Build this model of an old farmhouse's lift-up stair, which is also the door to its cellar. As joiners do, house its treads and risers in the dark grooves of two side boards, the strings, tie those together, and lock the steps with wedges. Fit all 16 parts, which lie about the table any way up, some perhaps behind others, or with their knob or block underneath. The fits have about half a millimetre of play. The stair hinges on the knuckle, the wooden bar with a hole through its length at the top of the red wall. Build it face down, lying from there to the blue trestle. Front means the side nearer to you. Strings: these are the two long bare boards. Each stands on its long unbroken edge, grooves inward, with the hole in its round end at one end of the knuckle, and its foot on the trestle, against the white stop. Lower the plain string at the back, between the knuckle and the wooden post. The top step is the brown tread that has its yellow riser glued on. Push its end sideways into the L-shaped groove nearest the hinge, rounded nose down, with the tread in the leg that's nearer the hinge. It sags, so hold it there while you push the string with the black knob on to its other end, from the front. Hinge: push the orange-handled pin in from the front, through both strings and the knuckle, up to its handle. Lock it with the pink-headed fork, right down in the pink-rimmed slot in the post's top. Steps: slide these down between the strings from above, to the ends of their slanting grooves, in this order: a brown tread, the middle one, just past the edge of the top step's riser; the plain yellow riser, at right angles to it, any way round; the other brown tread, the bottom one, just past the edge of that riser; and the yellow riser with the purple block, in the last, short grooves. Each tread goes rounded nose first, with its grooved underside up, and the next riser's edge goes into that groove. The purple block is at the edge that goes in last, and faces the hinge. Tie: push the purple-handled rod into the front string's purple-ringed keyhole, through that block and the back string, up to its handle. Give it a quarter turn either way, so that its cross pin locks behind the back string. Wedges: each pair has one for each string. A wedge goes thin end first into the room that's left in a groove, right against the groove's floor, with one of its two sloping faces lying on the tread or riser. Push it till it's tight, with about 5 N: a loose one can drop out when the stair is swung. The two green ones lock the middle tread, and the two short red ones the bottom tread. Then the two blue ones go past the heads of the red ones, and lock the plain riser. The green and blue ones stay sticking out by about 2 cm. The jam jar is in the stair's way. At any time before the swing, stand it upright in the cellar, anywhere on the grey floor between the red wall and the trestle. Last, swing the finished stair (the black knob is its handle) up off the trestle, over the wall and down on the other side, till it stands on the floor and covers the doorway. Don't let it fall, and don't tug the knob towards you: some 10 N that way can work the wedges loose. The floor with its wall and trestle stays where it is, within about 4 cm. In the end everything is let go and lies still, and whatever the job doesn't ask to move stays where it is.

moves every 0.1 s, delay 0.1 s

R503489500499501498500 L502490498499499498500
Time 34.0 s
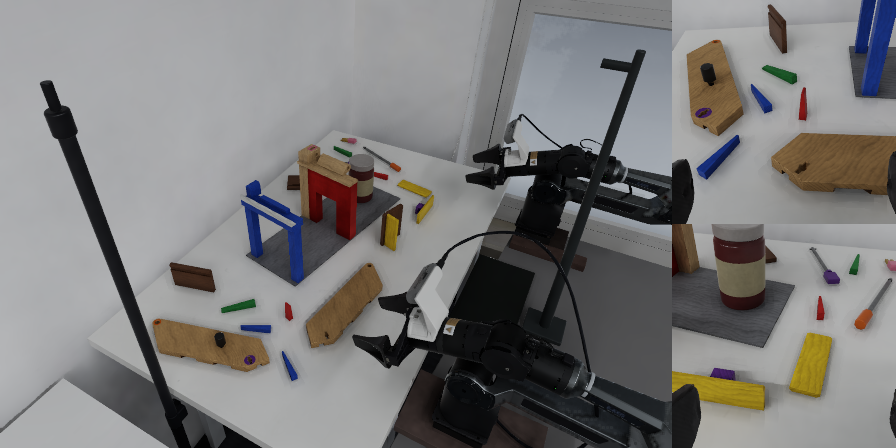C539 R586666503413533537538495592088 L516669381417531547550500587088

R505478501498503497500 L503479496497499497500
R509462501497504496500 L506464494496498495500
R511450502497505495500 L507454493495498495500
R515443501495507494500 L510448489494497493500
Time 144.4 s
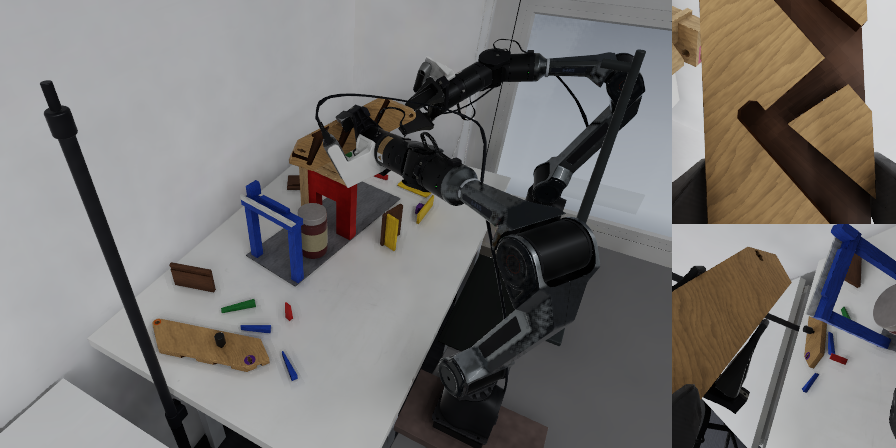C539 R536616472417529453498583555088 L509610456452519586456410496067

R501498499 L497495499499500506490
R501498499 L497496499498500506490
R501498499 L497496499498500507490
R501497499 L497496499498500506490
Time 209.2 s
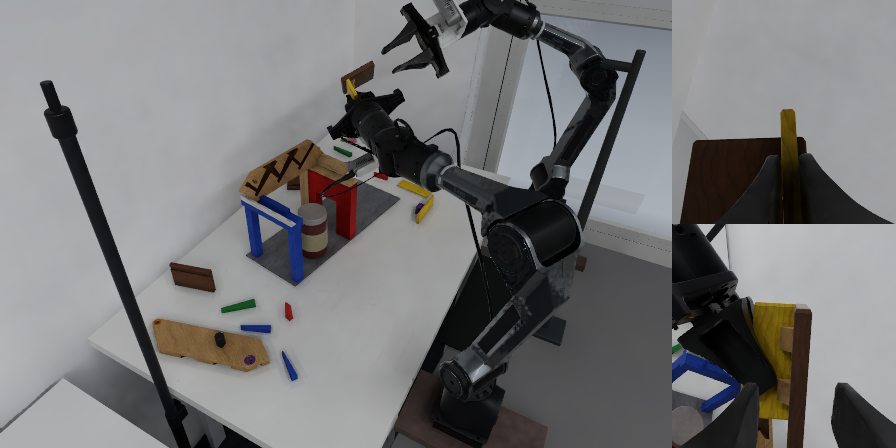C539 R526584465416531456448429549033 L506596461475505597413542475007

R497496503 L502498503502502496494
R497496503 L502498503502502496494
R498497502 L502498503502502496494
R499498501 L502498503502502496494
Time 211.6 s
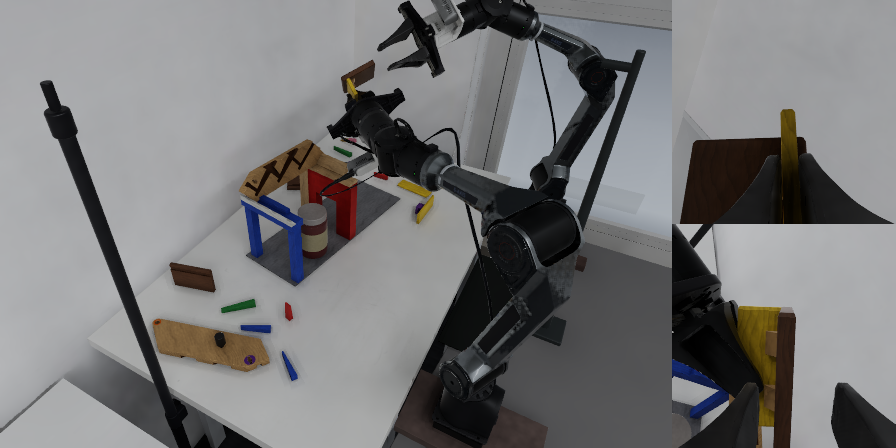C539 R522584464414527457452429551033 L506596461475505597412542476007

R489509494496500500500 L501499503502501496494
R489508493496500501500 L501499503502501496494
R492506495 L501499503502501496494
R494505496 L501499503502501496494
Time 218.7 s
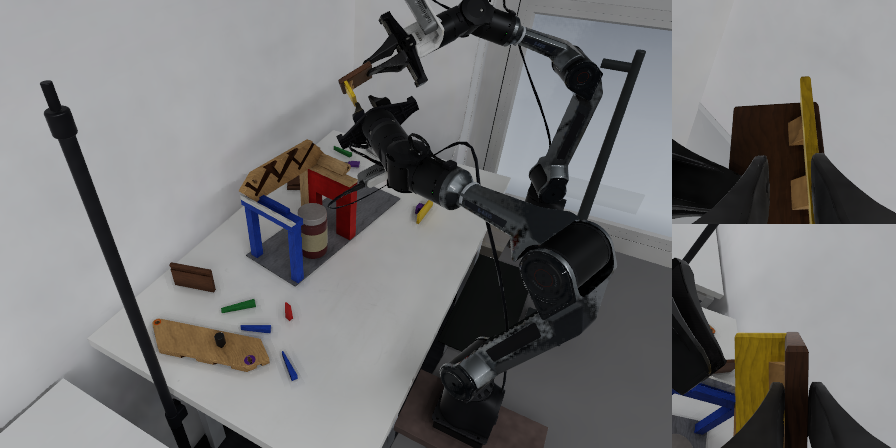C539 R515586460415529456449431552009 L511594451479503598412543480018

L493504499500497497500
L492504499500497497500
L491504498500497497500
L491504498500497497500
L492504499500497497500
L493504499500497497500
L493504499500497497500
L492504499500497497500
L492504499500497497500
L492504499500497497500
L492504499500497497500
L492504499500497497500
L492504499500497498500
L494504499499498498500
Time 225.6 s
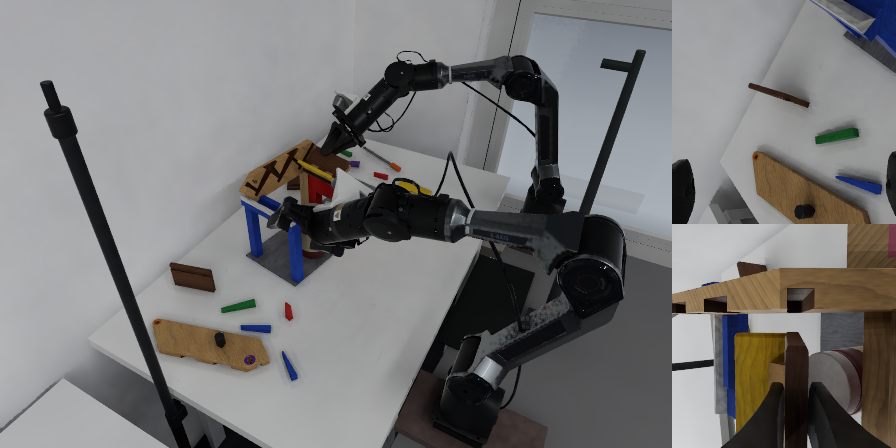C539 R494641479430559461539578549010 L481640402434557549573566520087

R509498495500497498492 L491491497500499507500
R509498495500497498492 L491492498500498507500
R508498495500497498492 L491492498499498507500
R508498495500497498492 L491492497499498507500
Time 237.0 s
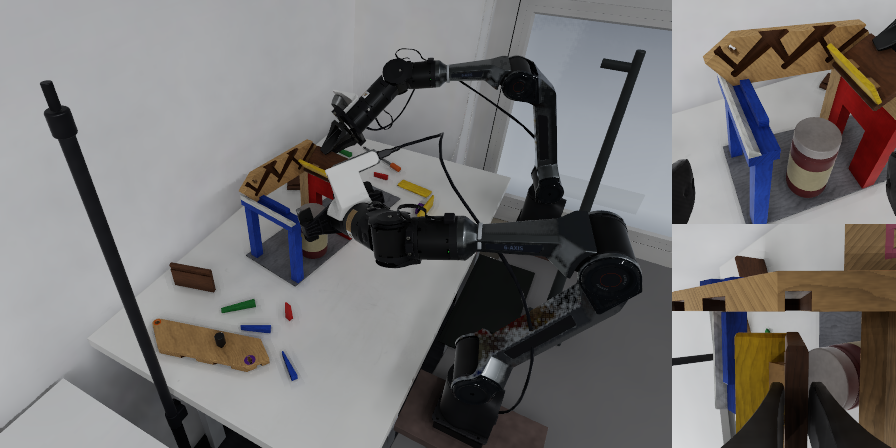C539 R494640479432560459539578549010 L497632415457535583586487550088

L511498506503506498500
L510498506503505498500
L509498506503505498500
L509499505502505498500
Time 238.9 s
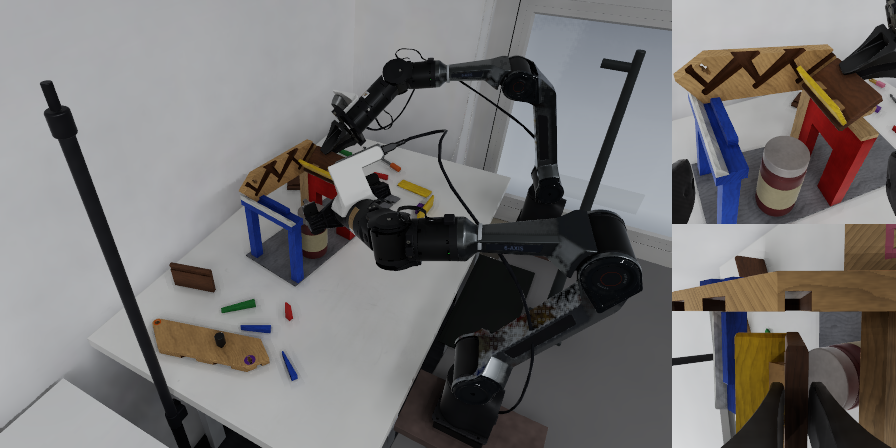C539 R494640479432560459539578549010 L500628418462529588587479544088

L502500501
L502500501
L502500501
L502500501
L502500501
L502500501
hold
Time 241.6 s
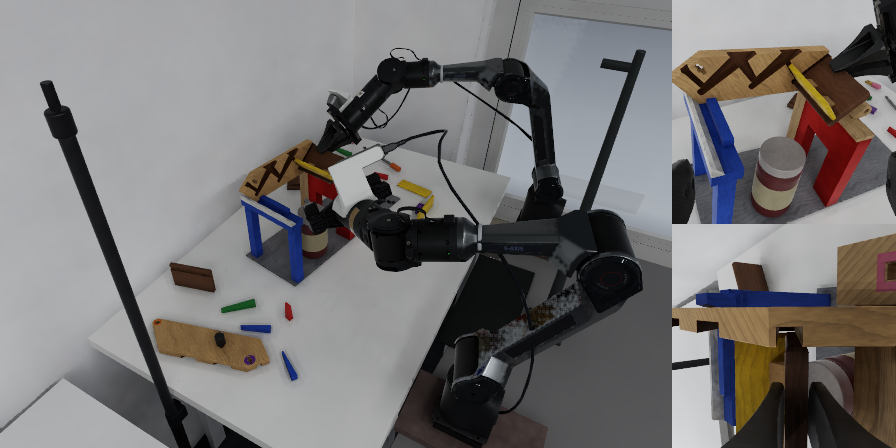C539 R492641482432561459539578549010 L501628418463528589588478543088

R498497497
R498499497
R498501497
R499502498500500502492
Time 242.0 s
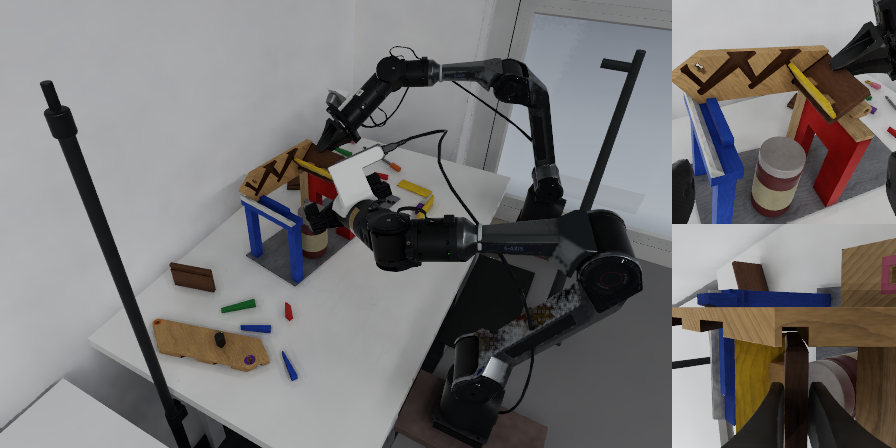C539 R492641482433561459540577550010 L501628418463528589588478543088

R499504499499500502492
R499503499
R498500499498500503492
R498497500498500503492
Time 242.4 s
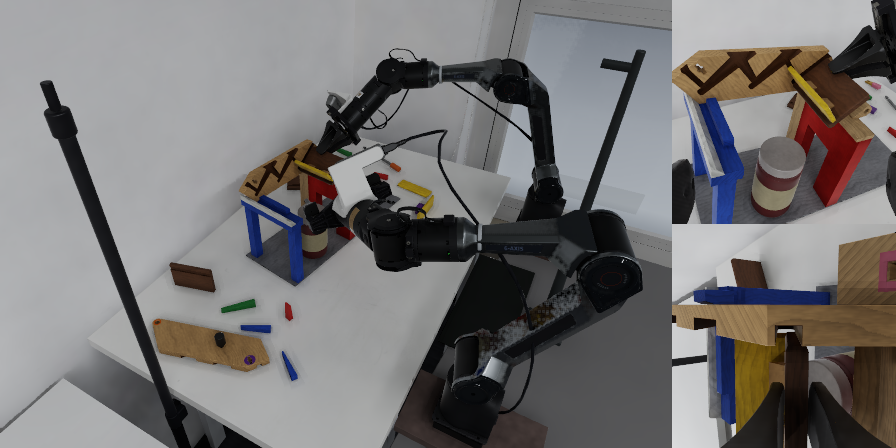C539 R492642481433561458538578550010 L501628418463528589588478543088

R498495500
R498495501
R499496501
R500497502500501500492
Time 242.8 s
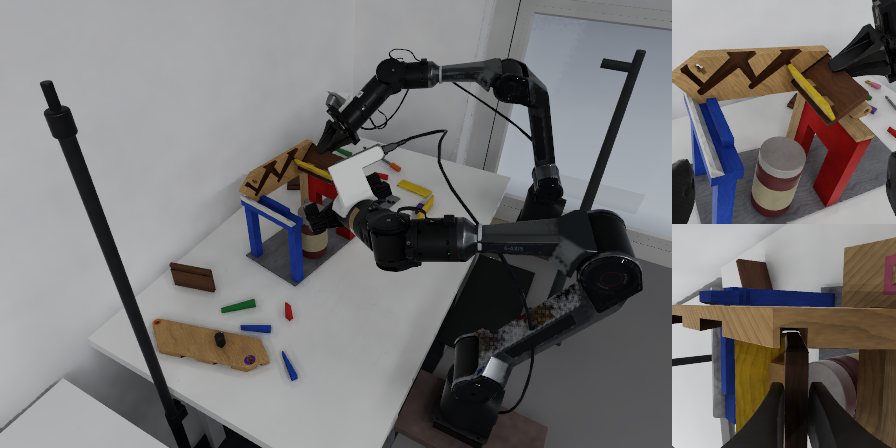C539 R492641482432559457537578550010 L501628418463528589588478543088

R501499503
R500500502
R500501501501501499492
R499500500
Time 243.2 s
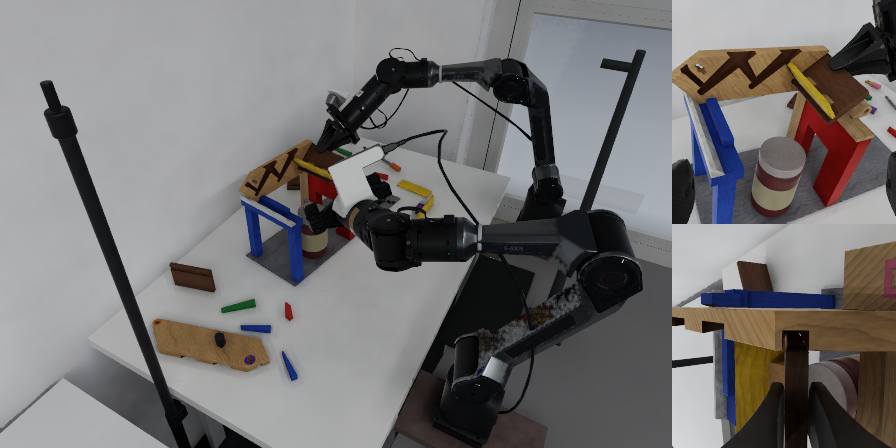C539 R491641482432560457538578549010 L501628418463528589588478543088

R497499498502501499492
R497499497
R496499497
R498501498
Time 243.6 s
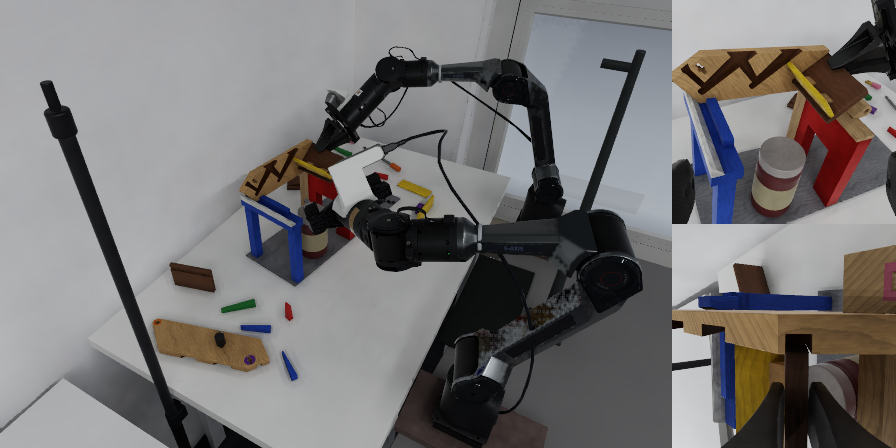C539 R491641482432561459540577550010 L501628418463528589588478543088

R498502499
R499503500500499501492
R500503501
R499502500
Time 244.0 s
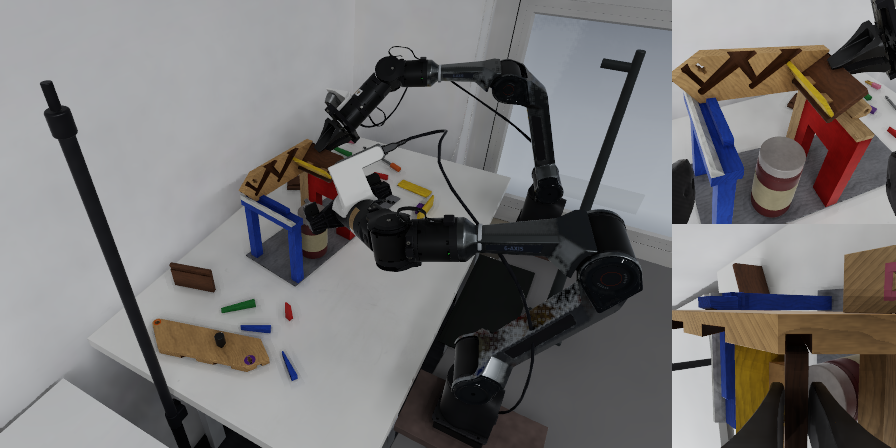C539 R491641482433561459539577550010 L501628418463528589588478543088

R497501499
R497500499
R497499499
R498500501
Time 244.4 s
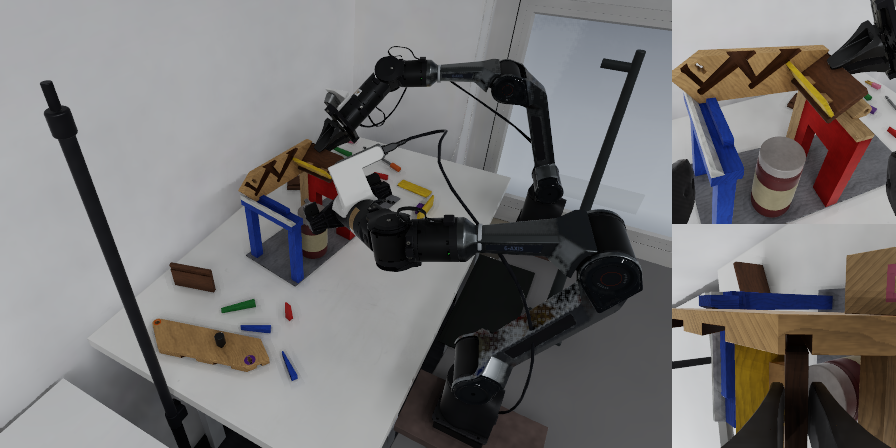C539 R491641482433561458539577550010 L501628418463528589588478543088

R499501502
R499501503
R499501504
R498501503
R498500503500500502492
R497500503
R497500503
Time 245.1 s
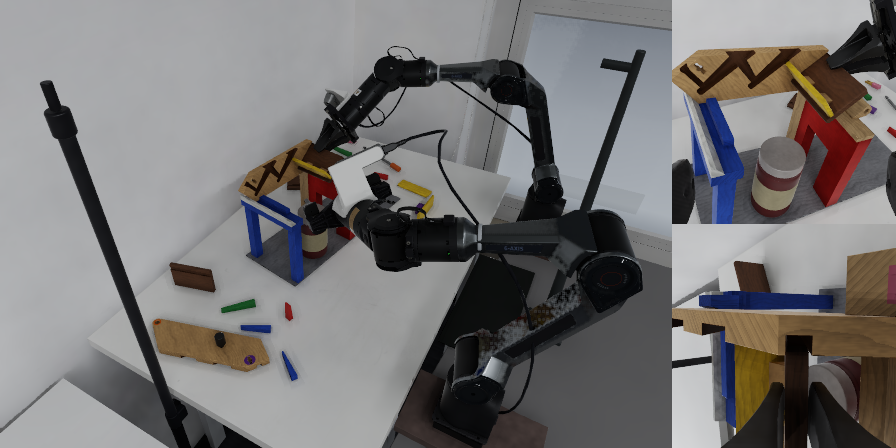C539 R491641482433561458539577550010 L501628418463528589588478543088

R497501503
R497501503
R497500503
R497500502
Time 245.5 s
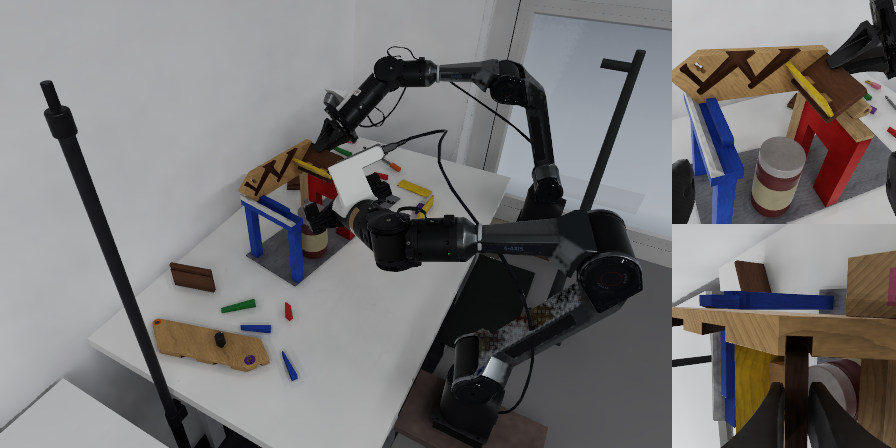C539 R491641482433561457538577551010 L501628418463528589588478543088

R497500503
R497500502
R497500502
R497500502
R497500503
R497500502
R498500502
R498500502
R498500502
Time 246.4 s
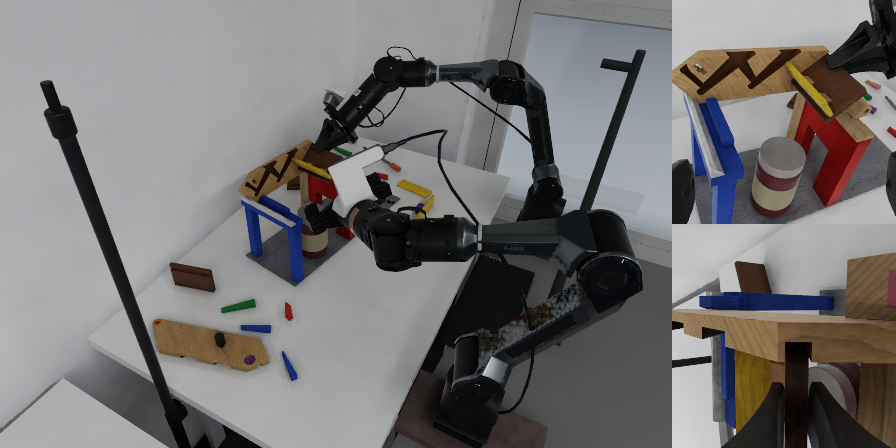C539 R490641482433561457538578550010 L501628418463528589588478543088

R498500502
R499501504
R499501506500501500492
R499500505
R498498503501501499492
R498498501
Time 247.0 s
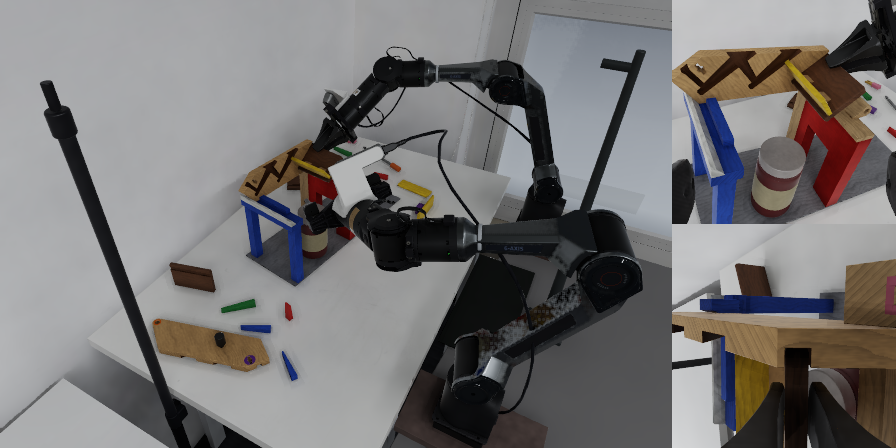C539 R490641483433560458538578550010 L501628418463528589588478543088

R498497499
R498499499501501501492
R498501499
R498503500501500502492
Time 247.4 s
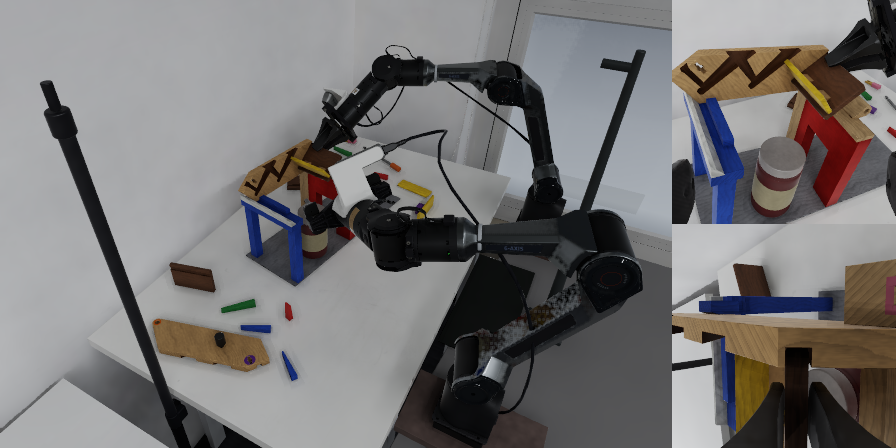C539 R490640483433561458540577549010 L501628418463528589588478543088

R499504500500500503492
R499503500
R499502500
R499500500
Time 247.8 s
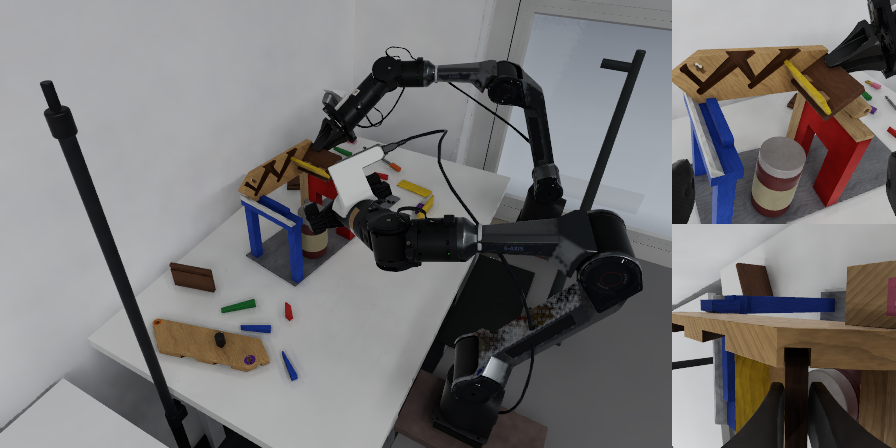C539 R490641483433560457538578550010 L501628418463528589588478543088

R499499500
R499498500
R499498501
R500499501
R500500502
hold
R500500501
R499500501
R499500500
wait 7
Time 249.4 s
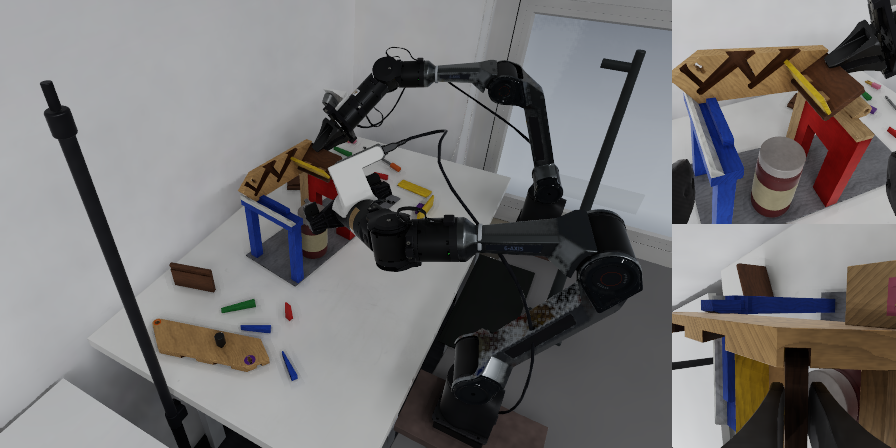C539 R490641483432560457538578549010 L501628418463528589588478543088

hold
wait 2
L495507500498499497500
L490513499495498494500
L483522497492496490500
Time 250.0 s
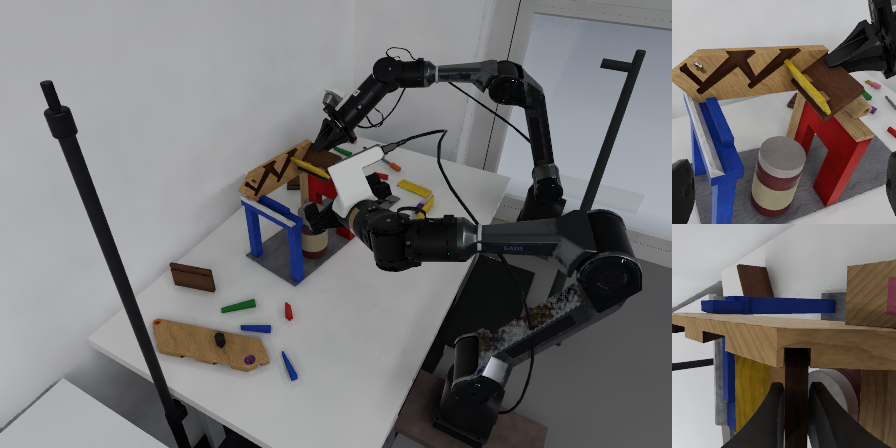C539 R490641483432560457538578549010 L500630418464530588587476543088

L478526495489495488500
L473529492487493487500
L470531490486492486500
L468533488485491487500
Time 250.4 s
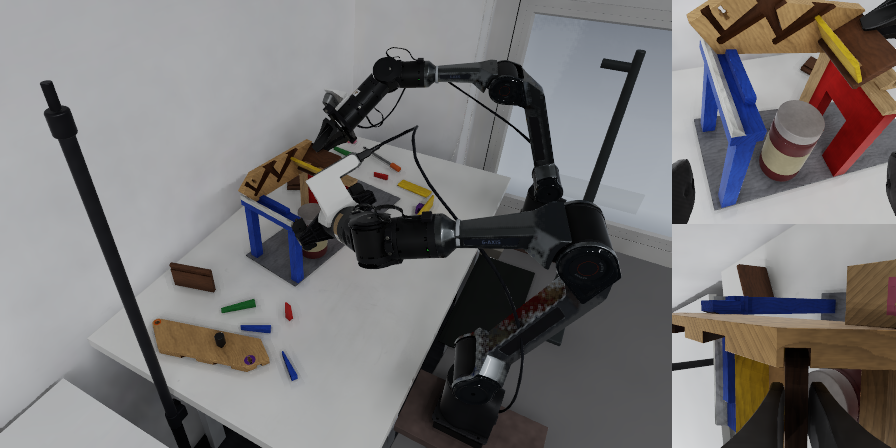C539 R490641483432560457538578549010 L495639416466546582580468551088

L467533486484490488500
L476521489488492493500
L475519488488492494500
L473521487488491494500
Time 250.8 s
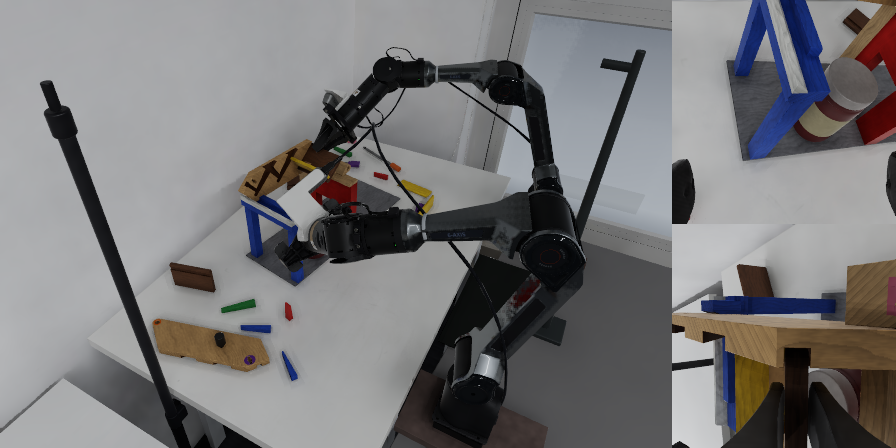C539 R490641483432560457538578549010 L488648412469562572570464561088

L476516488489492497500
L474518486488491497500
L470519484487490498500
L472515485489491499500
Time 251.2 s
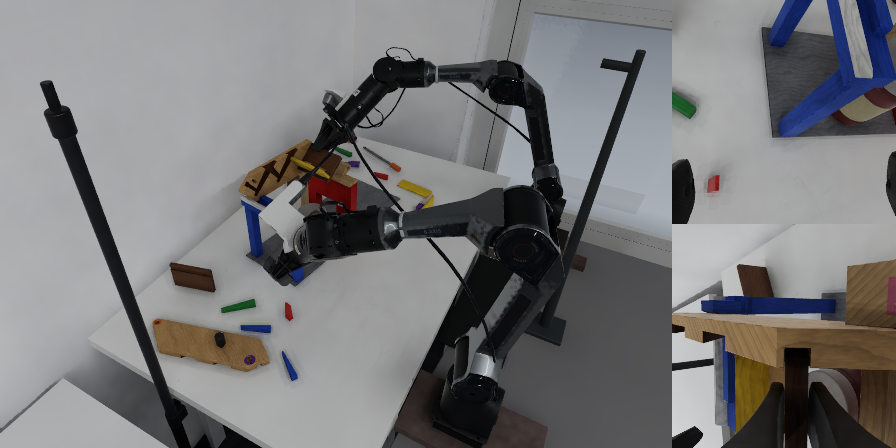C539 R490641483432560457538578549010 L483655409471571564563464569088

L470516483488490500500
L467517481486490500500
L469513482487490502500
L467514480487490503500
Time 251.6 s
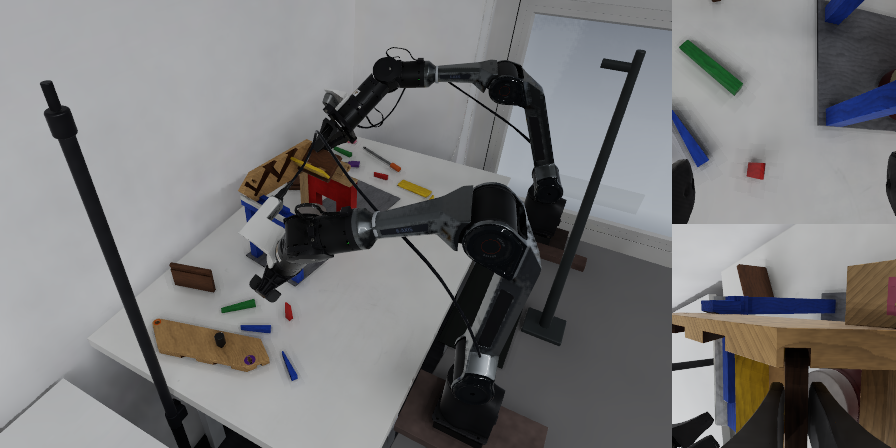C539 R490641483432560457538578549010 L476665404473582550551468580088

L466512480487490504500
L464510481487490505500
L472502486491493507500
L474498488492495508500
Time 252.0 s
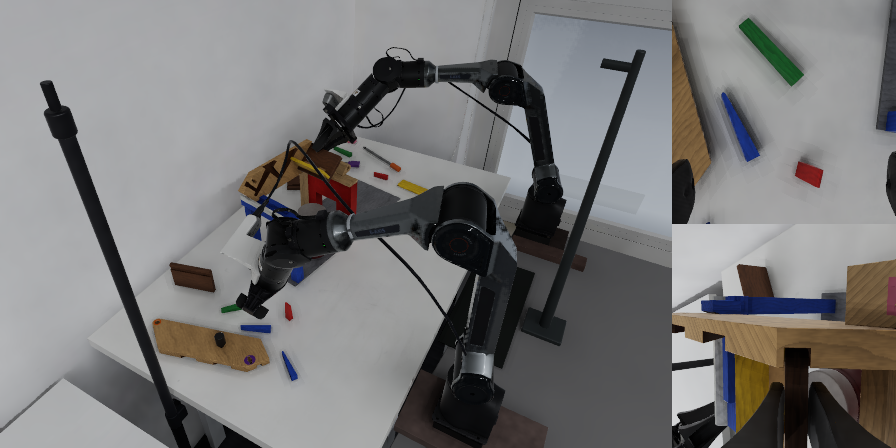C539 R490641483432560457538578549010 L470672400473588538541474588088

L475496489492496509500
L474496488492496509500
L475495489492496509500
L477492490493497510500
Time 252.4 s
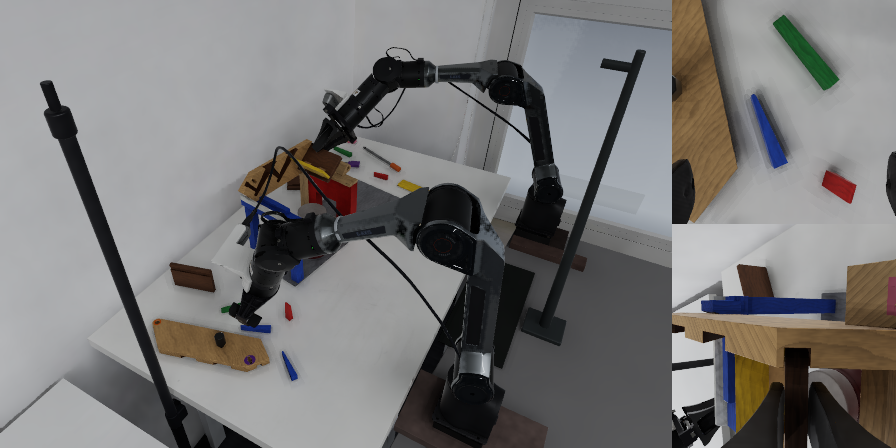C539 R490641483432560457538578549010 L466675397474591533537478590088

L478490491494498510500
L478489492494498511500
L478489492494498511500
L478489492494498511500
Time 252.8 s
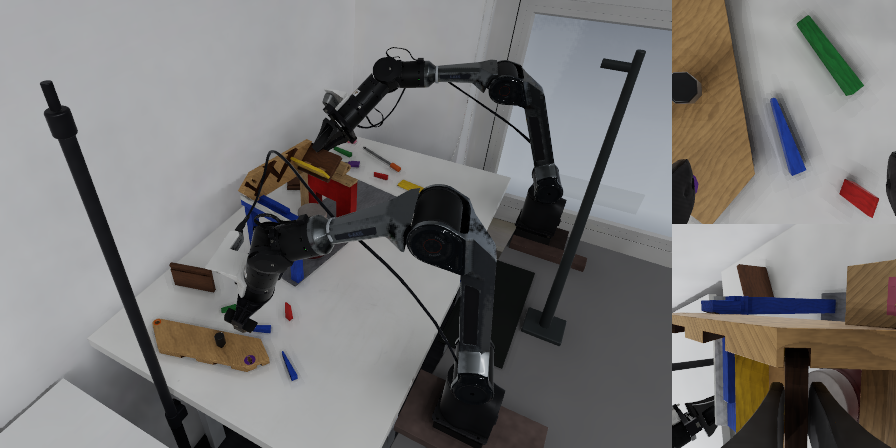C539 R490641483432560457538578549010 L465677396474592529534481592088

L480487494495500511500
L482485495496501511500
L483483496496501511500
L483483496496501511500
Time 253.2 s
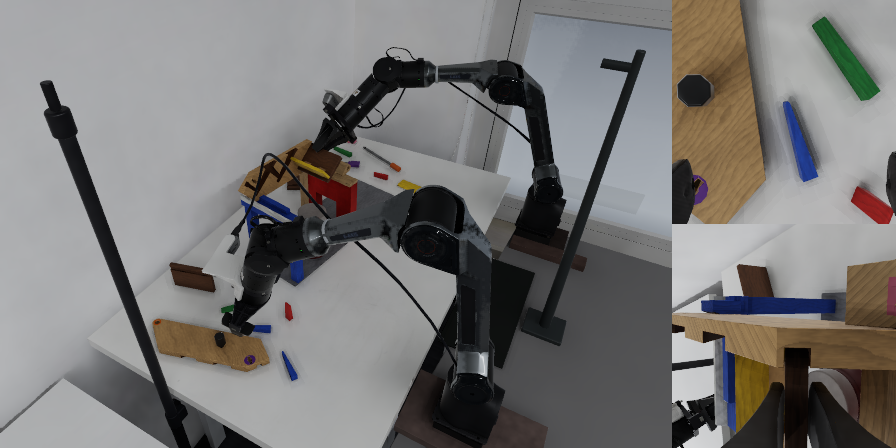C539 R490641483432560457538578549010 L463679395474593527532482593088

L484483496497501511500
L485483497497502511500
L486483497497502511500
L485483496497502511500
L486483496497502511500
L486483497497501511500
L485483497497501511500
L486483497497502511500
L485483496497502511500
L485483497497502511500
L486483497497501511500
L485483496497501511500
L485483497497502511500
L486483497497502511500
L486483497497502511500
L485483497497501511500
L485483496497501511500
L486483497497502511500
L486483497497502511500
L486483497497502511500
L485483496497502511500
L485483496497501511500
L486483497497501511500
L486483497497501511500
L485483497497502511500
L485483497497502511500
L486483497497502511500
L486483497497502511500
L485483496497501511500
L485483496497501511500
L486483497497502511500
L486483497497502511500
L485483497497502511500
L486483497497501511500
L486483496497501511500
L485483497497502511500
L500500500500500500500
hold
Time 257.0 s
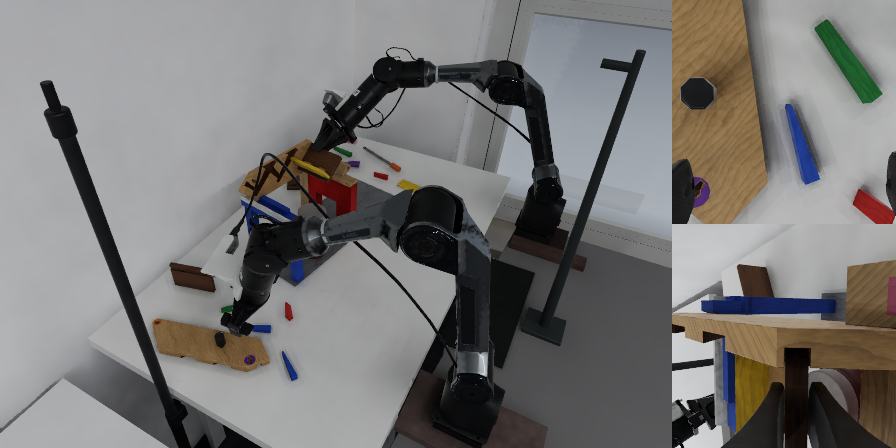C539 R490641483432560457538578549010 L463679395474593527531482593088

L498497499
L493491496498501506500
L491489494497501508500
L491489495497501507500
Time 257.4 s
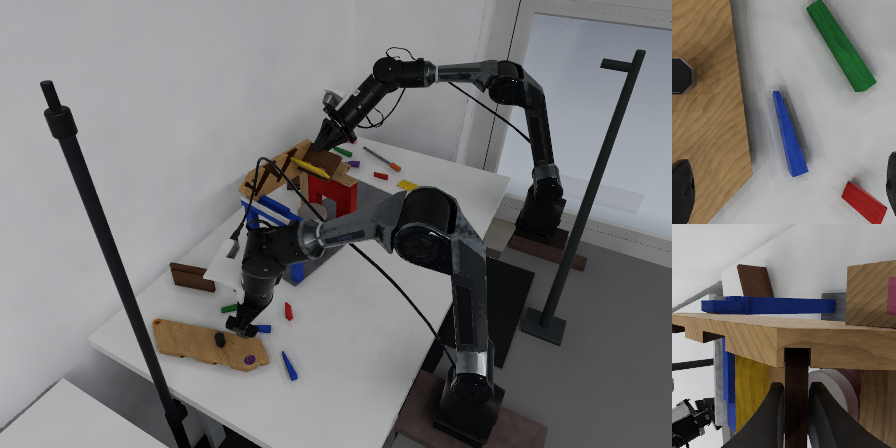C539 R490641483432560457538578549010 L465681397479594528529478593088

L491489495497501507500
L491489495497501507500
L491489495498501507500
L491489495498501507500
L491489495498501507500
L492489496498501507500
L492489496498501507500
L492489496498501507500
L492489496498501507500
L492489496498501507500
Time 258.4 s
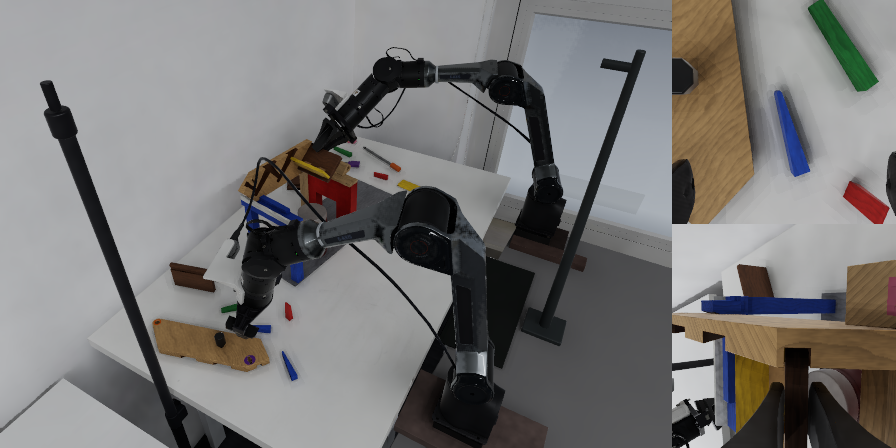C539 R490641483432560457538578549010 L465681396478594528529479593088

L493490496498501506500
L494493497498501505500
L497496498499500503500
L497498499
